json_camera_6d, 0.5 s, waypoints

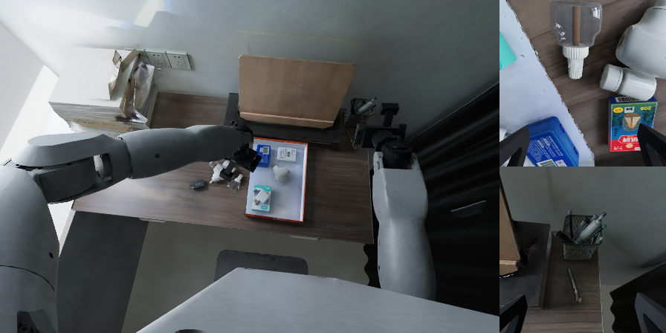R 408 -128 804, 18 -51 84, 98 6 -18, 89. L -31 -14 924, 1 36 93, -88 -45 18, 87. Base. Head 5 69. Camera 945, -1 -35 -94
{"right": {"position": [0.408, -0.128, 0.804], "rotation": [-0.045, -0.858, -0.511, 0.982, 0.056, -0.181], "gripper": 0.089}, "left": {"position": [-0.031, -0.014, 0.924], "rotation": [-0.482, 0.821, -0.306, -0.876, -0.447, 0.182], "gripper": 0.087}, "base": [0.000, 0.000, 0.000], "head": [0.094, 1.212]}

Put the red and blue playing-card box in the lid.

{"right": {"position": [0.407, -0.128, 0.805], "rotation": [-0.046, -0.858, -0.512, 0.982, 0.056, -0.181], "gripper": 0.089}, "left": {"position": [-0.067, -0.081, 0.978], "rotation": [-0.411, 0.857, -0.312, -0.912, -0.385, 0.145], "gripper": 0.088}, "base": [0.000, 0.000, -0.001], "head": [0.094, 1.214]}
